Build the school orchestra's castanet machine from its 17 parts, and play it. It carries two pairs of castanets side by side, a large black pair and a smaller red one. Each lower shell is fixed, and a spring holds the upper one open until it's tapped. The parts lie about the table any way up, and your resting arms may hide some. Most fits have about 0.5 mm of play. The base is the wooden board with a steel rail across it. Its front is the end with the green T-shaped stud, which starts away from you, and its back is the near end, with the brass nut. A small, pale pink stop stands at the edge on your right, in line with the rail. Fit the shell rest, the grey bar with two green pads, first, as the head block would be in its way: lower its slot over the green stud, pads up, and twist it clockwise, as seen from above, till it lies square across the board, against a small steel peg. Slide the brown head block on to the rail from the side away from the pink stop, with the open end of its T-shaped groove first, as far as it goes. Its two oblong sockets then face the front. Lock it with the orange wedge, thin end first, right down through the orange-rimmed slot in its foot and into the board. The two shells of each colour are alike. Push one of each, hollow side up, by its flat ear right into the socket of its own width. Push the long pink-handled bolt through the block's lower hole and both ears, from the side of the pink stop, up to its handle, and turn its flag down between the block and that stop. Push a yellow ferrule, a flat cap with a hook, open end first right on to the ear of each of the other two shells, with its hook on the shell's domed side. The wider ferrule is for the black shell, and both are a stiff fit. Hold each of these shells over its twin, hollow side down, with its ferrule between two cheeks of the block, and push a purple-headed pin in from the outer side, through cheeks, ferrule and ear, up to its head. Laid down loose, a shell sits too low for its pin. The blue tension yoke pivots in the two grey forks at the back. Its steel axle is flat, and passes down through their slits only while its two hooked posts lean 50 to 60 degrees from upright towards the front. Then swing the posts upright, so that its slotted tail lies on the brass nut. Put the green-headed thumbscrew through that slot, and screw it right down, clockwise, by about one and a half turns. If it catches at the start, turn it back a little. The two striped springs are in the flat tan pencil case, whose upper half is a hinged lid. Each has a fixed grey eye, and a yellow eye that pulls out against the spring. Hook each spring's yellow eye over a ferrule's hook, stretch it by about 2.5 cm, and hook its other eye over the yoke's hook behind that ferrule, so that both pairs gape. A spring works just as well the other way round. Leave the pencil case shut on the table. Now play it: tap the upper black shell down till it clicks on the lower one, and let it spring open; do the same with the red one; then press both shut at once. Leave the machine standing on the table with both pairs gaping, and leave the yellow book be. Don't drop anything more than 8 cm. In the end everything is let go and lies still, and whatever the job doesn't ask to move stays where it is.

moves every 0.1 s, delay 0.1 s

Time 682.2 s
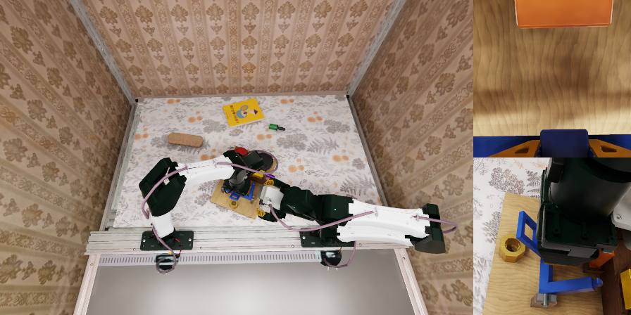C560 R515696322429557542531472591083 L494725341504600506592499462020

L500500500517499493490
L500499500516499493490
L501499500516499493490
L501499500516499493490
L500499500516499493490
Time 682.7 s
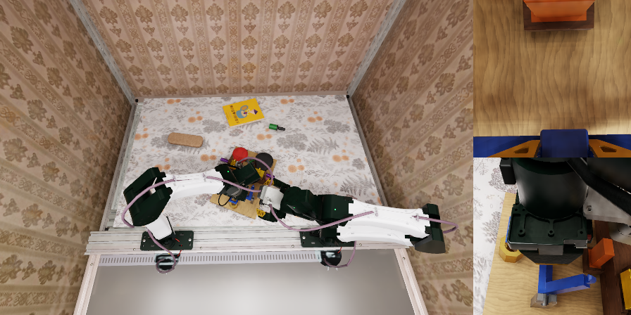C560 R515696322429557542531472591083 L494724340513595528592499461020

L500499499516499493490
L500499499516499493490
L500499499516499492490
L500499499516499492490
L500499499516499492490
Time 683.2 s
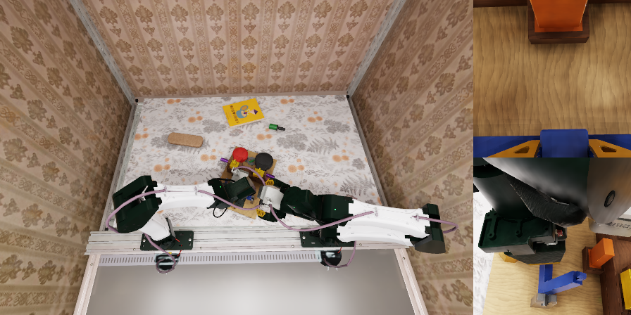C560 R515696322429557542531472591083 L493724339521585548592499461020

L500499499516499493490
L500499499516499493490
L500499499516499492490
L500499499514499493490
L500499499511499495490
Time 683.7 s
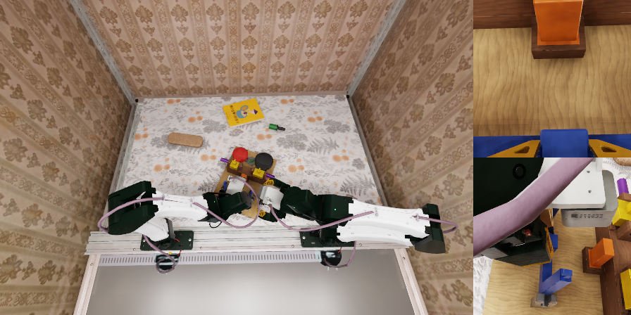C560 R515696322429557542531472591083 L493724338528570565592499461020

L500499500506499497490
L500500500503500498490
hold
hold
hold
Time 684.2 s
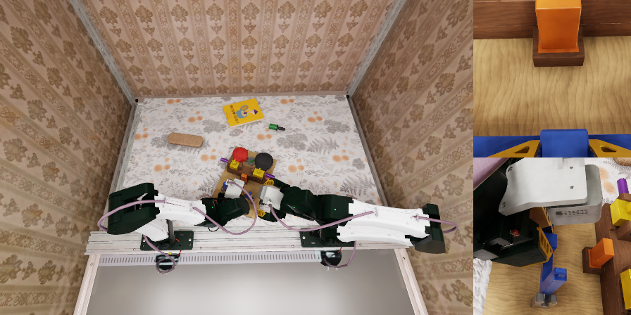C560 R515696322429557542531472591083 L493724338531564570592499461020

hold
L501500499500500500526
L501500499500500500526
L501499499500500500521
hold
hold
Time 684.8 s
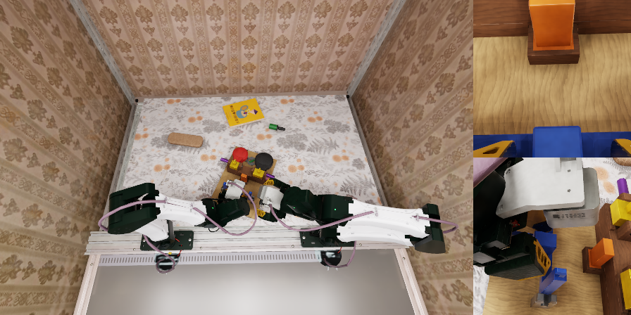C560 R515696322429557542531472591083 L493724337531564570592499460044

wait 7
L500498501
L500498501
hold
hold
L500498500
hold
L500498500
R503501506500500498461 L500497500
R506501512500500496461 L499496499
R512502524499500492481 L498493496
R515502531499499489500 L497490493
R513500526498497490500 L500485494501499496500
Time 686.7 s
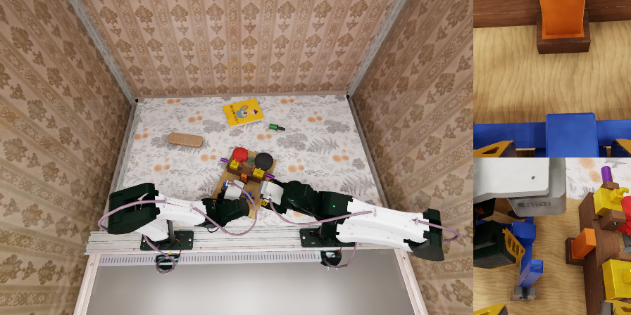C560 R518697329434560546534469589045 L491725337528567569592503460044

R512498523498494491500 L502479492502499494500
R512500523496492490500 L501476491502498494500
R515498528496493490500 L500474489503498494500
R508497517497493493500 L503475493504498493500
R508499516496492493500 L504473494504497492500
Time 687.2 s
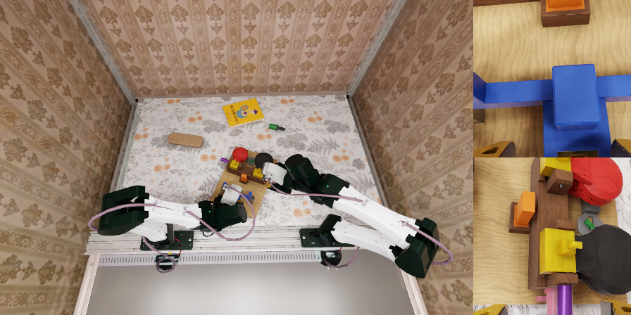C560 R525699345446570547533467588045 L488723331528569567591504458045

R510500519495492493500 L504471494504497492500
R514499530493494492500 L504469491504497492500
R510498520495495495500 L506471495504497492500
R508499517494493496500 L506476498503497492500
R510500519493494496500 L505479500503497492500
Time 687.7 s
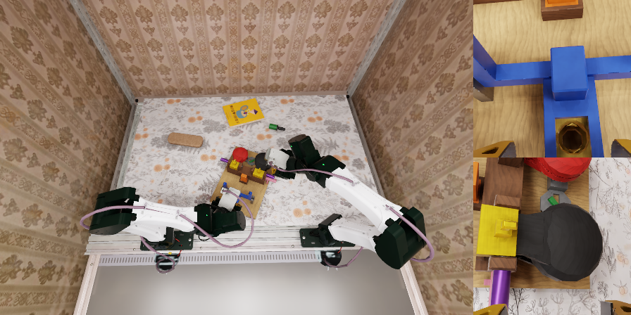C560 R531700357453577543529467590045 L487719327528568567591504458045

R514500529491495495500 L506478498503498492500
R510500520493496497500 L509478499504498491500
R509500517492495498500 L510479501504498491500
R511501518491495498500 L511480503504498491500
R515501528489496498500 L512481503504498491500
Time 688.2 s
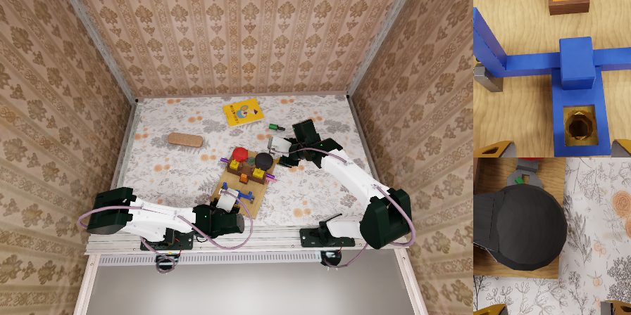C560 R536700370458582539526470592045 L485718326526569568591505459045

R511501518491497499500 L513480503503498491500
R509502515490496500500 L513480503503498491500
R510502516489496501500 L513481503503498491500
R514502527488497502500 L512482503503499491500
R511503517489498502500 L512483503503499491500
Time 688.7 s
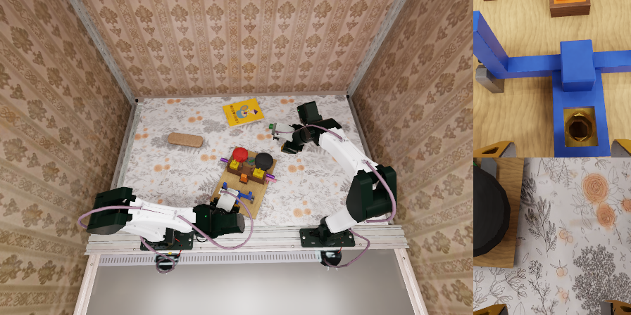C560 R542701384462586534525475593045 L485717326526569568591505460045

R509504514489497503500 L512483503503499491500
R509503515488497504500 L512483503504499491500
R513503524487498505500 L512483503504499491500
R510504515488499504500 L512483503503499491500
R509505512488499506500 L512483503503499491500
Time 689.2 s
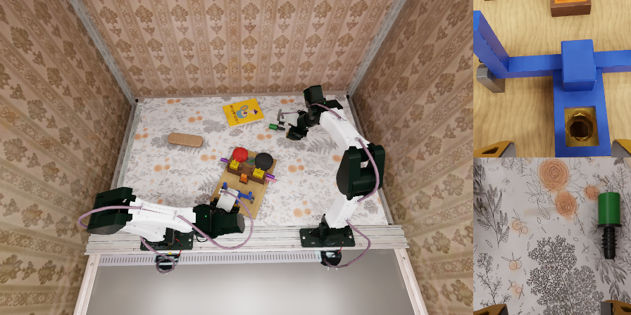C560 R549701399463588530527480594045 L485717326526569568591505460045

R508504513487499507500 L512483503503499491500
R511504522487499508500 L512483503503499491500
R510506514488500507500 L512483503503499491500
R508510510487500508500 L512484502503499491500
R506511510486500509500 L511487502503499493500
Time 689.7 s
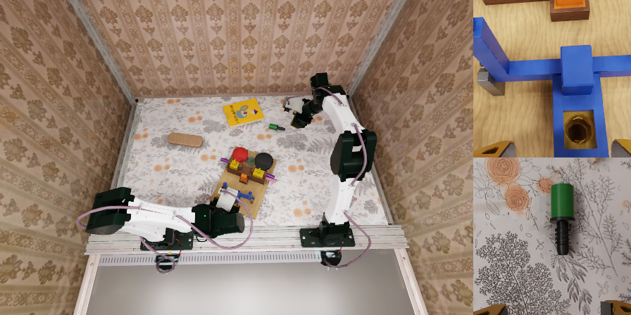C560 R555702413461588527529485594045 L485716326527567569592504460045

R505510513487500509500 L508492501502499495500
R503521508487500507500 L506495500501500496500
R499527498485500506500 L505496500501500497500
R495525494486500505500 L505496500501500497500
R493524492488500505500 L505496500
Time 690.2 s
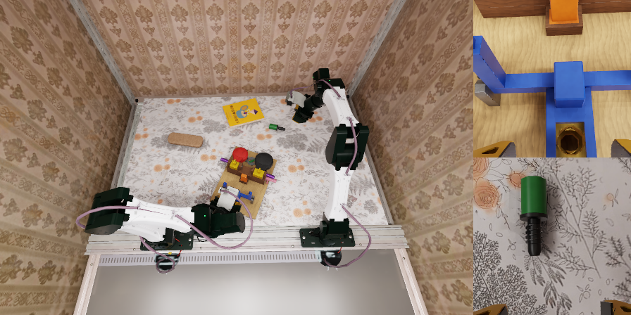C560 R558707422459588522531491594045 L487714326529565570592502461045

R492521490489500504500 L505497499
R491519489490500504500 L505497499
R492520490490501504500 L505497499
R493521490490501503500 L505497500
R493521489490501503500 L505497500
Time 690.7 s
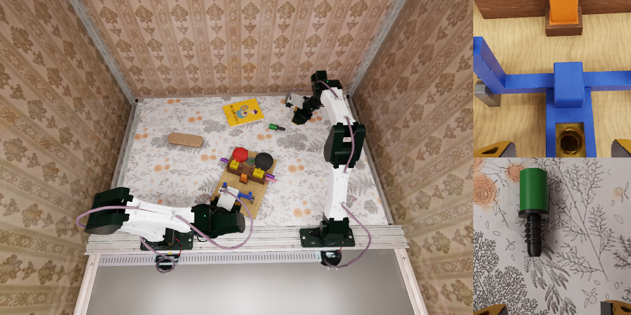C560 R558711423459589519531494595045 L487714326529565570592502461045

R493522489490501503500 L504497500
R492523490490502503500 L504498500
R492524491491502502500 L503498500
R492522491491502502500 L503498500
R493519491491501502500 L503498500
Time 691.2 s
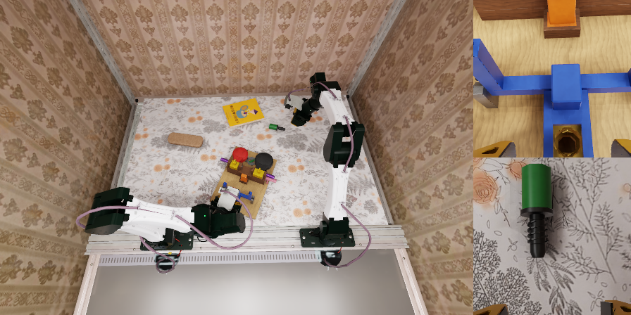C560 R558714422459589518532496595045 L487714326529565570592501461045

R494516491492501502500 L503498500
R495515491492501502500 L503498500
R495513491493501502500 L503498500
R495513491493501503500 L502499500
R495513491493501503500 L502499499
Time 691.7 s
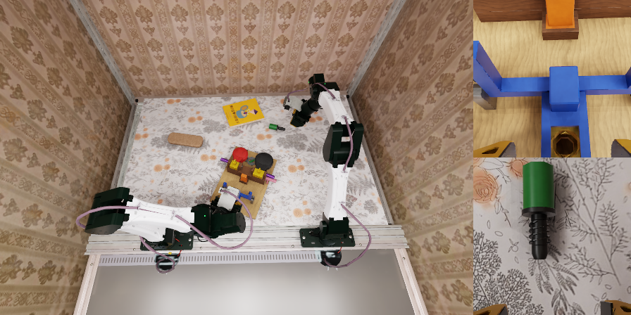C560 R558715422459590517532496595045 L487713326530564570592500461045

R495512491492501503500
R495511491492501503500
R495511491492501503500
R495511491492501503500
R495510491493501503500
R495510491493501503500
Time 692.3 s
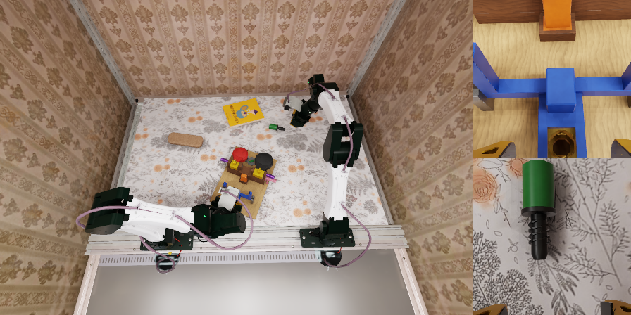C560 R558716422459590517532497595045 L488713326530564570592500461045

R495508492494501502500
R495507492494501502500
R495507492494501502500
R495507492494501502500
R495507493494501502500
R495507493494501502500
R495506493495500502500
R496503493496500502500
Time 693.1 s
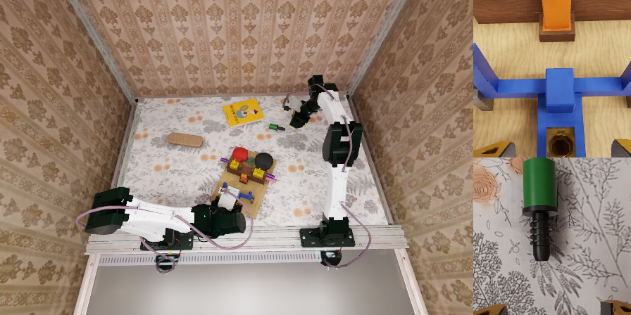C560 R557718422459590516533498594045 L488713326531564570592499461045

R496502494496500502500
R496502493496500502500
R496502494496500502500
R496502493496500502500
R496502493496500502500
R496502493496500502500
R496502493496500502500
R496502494496500502500
R496502494496500502500
R497502494497500502500
R497501495497500502500
